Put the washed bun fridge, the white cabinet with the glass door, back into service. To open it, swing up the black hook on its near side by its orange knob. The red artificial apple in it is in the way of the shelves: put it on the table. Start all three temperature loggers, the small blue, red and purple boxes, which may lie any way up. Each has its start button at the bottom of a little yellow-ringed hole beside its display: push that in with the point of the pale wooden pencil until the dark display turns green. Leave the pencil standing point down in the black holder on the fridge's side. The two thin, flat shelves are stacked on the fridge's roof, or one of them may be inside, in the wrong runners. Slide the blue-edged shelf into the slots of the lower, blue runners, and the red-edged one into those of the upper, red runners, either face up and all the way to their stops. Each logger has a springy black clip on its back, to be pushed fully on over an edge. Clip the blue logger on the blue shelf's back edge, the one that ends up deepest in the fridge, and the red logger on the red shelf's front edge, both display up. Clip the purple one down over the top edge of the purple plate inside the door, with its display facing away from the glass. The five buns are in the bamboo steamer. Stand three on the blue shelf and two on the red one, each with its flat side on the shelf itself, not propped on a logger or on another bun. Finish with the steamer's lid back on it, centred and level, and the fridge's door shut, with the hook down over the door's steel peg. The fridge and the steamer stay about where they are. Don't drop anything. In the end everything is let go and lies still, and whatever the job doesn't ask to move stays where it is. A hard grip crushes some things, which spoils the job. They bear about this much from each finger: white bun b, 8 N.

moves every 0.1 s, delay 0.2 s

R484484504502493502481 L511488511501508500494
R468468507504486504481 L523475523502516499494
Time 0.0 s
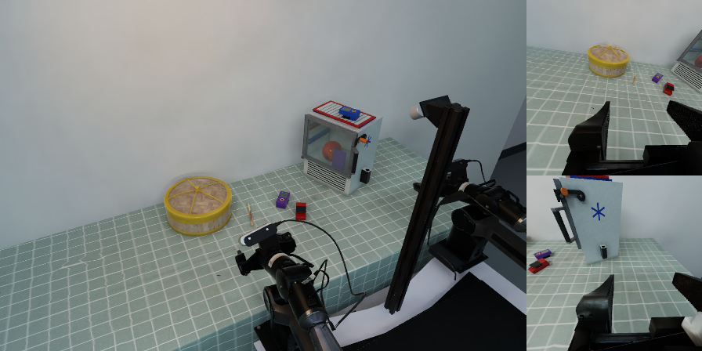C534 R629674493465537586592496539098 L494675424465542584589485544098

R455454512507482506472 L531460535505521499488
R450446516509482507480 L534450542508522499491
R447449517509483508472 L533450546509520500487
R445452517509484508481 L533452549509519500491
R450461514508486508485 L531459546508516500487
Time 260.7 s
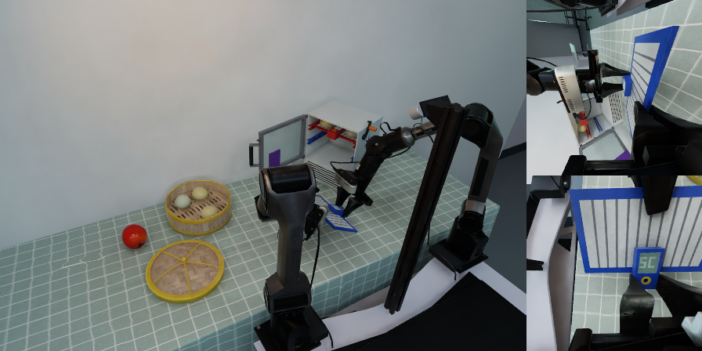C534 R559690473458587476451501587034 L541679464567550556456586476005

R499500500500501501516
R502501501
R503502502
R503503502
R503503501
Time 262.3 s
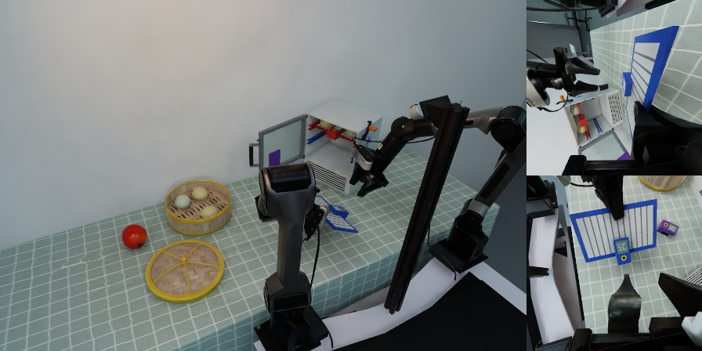C534 R572673483449586492477496597051 L541679467568548556458588476005

R521494513500517501500 L503481545509494487496
R521494513501517502500 L503482543509494488496
R521494513501517502500 L502482543509493488496
R522494513501518503500 L501482544510492488496
R520495511501517502500 L500484541509493488496
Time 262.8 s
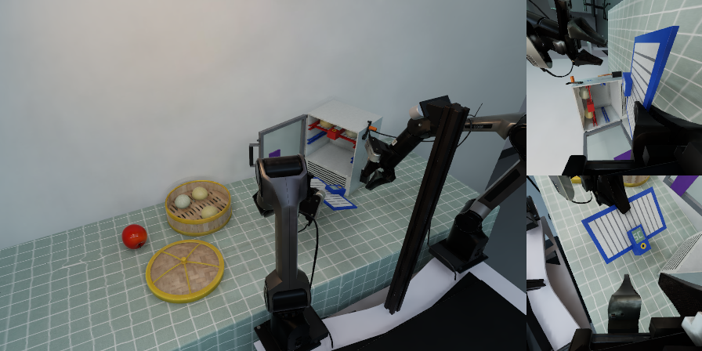C534 R579670487446584505501494600051 L541675484568531566474595482005

R521495511501517503500 L498485542510492488496
R523495511501518504500 L497485543511491488496
R520496510500516504500 L497486538510492490496
R521496510500517504500 L496487539511491490496
R523495511501519505500 L495488541511490490496
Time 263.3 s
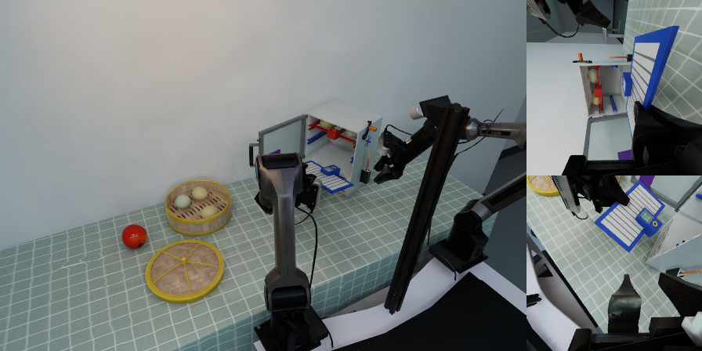C534 R588666491445581519524494597051 L539673501562515577490599489005

R520496509501516504500 L496489533510492492496
R522496509501518505500 L502488528507495494496
R525496509502520506500 L508487524506498497496
R519497507501515505500 L510487517504500498496
R518498507501515505500 L507489510503500499496
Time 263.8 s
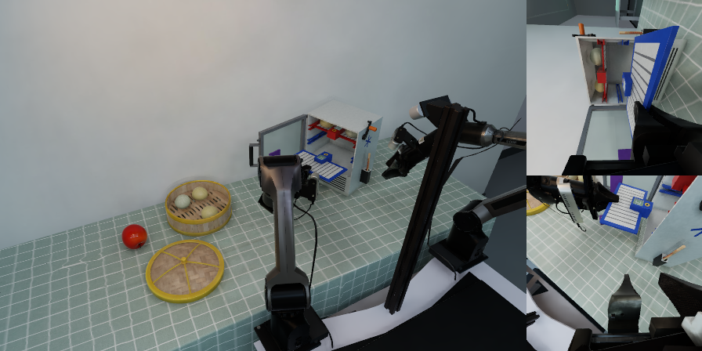C534 R596664494445576534547495588051 L538673514555503584499600498005

R517498507501514505500 L503492504
R517498506501515505500 L502493503
R513499505501510503500 L502493503
R511499505501509503500 L502493502
R510500504501508503500 L502494502
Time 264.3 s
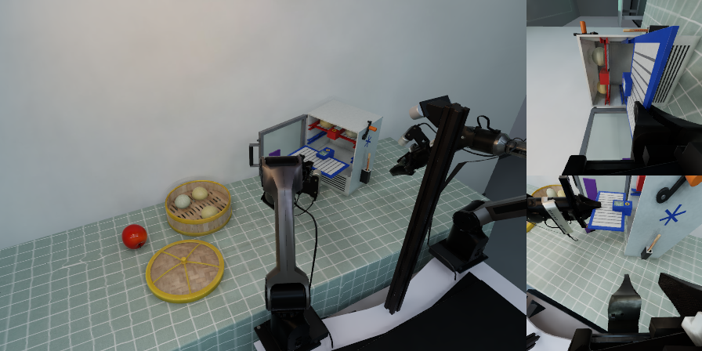C534 R603663496447572545563498578051 L539672516555501583499600499005

R511499504501508504500 L501495501
R511499504501508503500 L500496501
R511499504502508503500 L500497500
R509499503501508503500 L500497500
R507500504501506502500 L500498500
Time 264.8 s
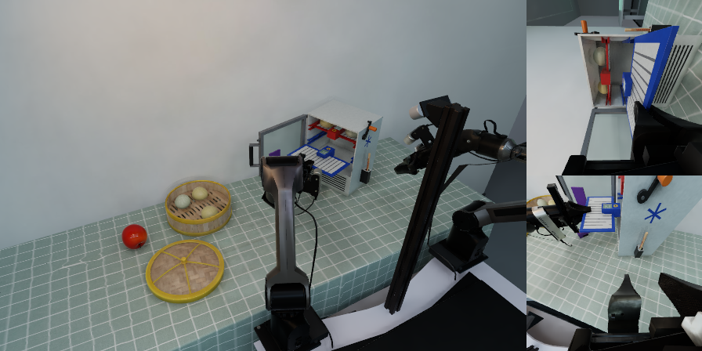C534 R606662496448569551570500572051 L540671516555501584500600500005

R505500503501504501500 L500498500
R503501503
R502502502
R501501502
R501501502
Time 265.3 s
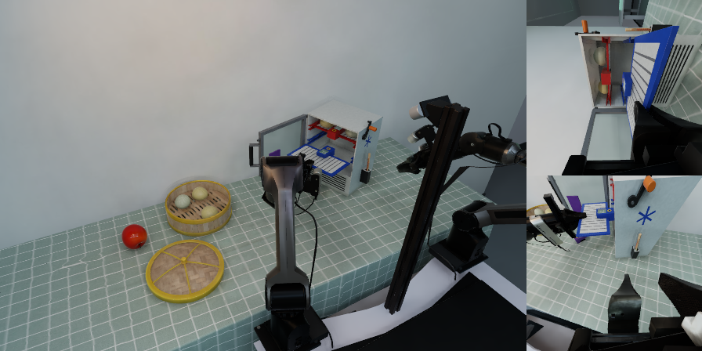C534 R608661496449567554573500568051 L540671516555500584500600500005

R501501502
hold
hold
hold
hold
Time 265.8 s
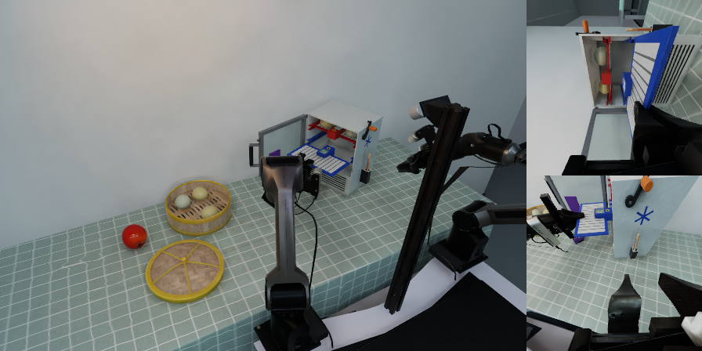C534 R608661497450567555574500567051 L540670516555500584500600500005

L502500502
L503501504
L504501506
L504503507
L502506505
L501508502
L500509501
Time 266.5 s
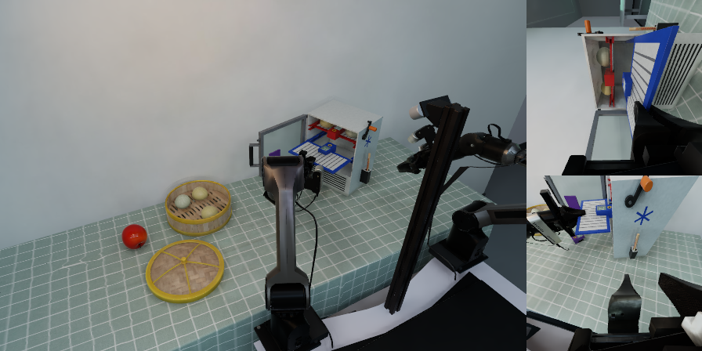C534 R608661497450567555574500567051 L541668518555499583499600502005

L500508501
L500508500
L499508500
L500507500
L500504500
hold
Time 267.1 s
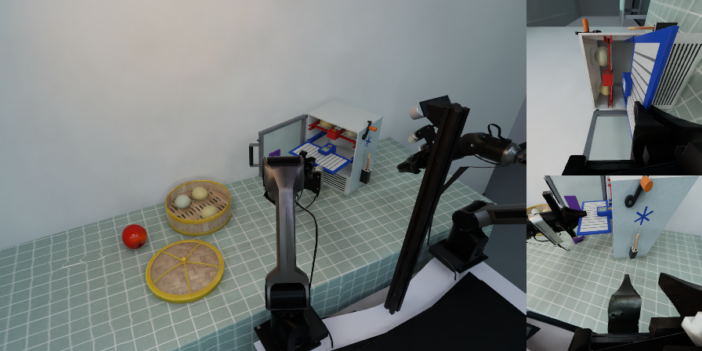C534 R608661497450567555574500567051 L541670519555500584499600500005

hold
hold
L501500502499499500496
L503500504
L505499505498499501496
L505498506
